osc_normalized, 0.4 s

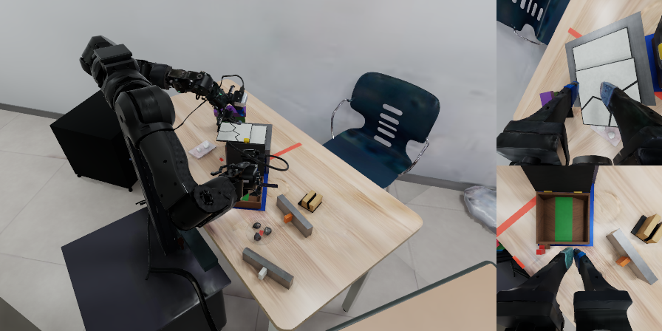R 244 -172 120, 36 45 -82, 77 -63 -1, 0. L 373 78 185, 60 -20 -78, -71 -57 -40, 31. Camera -124 -718 825, 41 61 -68, 83 -56 0

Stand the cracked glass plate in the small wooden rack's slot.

[0.000, 0.000, 0.000, 0.000, 0.000, 0.000, 1.00, -0.255, 0.197, 0.016, 0.144, -0.560, -0.320, 0.36]
